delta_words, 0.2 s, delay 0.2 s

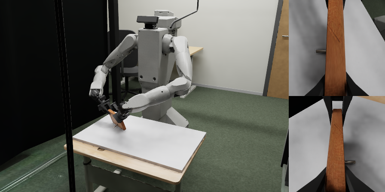R -251 770 1755, 64 42 -64, -77 35 -54, 22. L -174 777 1652, -21 67 71, 77 -35 54, 22. Camera 871, 0 34 94, 100 0 0

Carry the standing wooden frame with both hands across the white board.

R left 3 down 2 near 3 tipaway 0 close 6 L left 1 down 2 near 3 tipnear 1 close 5
